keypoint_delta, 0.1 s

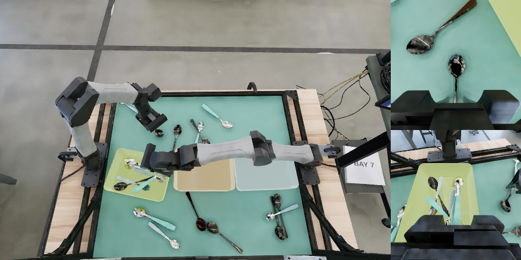R -151 965 261, -64 76 14, 21 0 98, 17. L -237 1004 515, 15 98 -15, -74 1 -67, 37. Camera 1019, -1 91 42, 100 1 0

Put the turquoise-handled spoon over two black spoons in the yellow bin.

R500503499502500515494500482 L500500500
